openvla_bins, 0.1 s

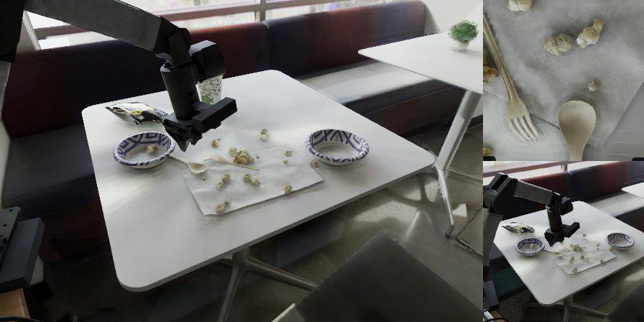R -127 -40 724, 16 79 59, -65 53 -54, 28. Camera 443, -2 -82 -58

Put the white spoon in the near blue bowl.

127 131 130 126 127 129 94
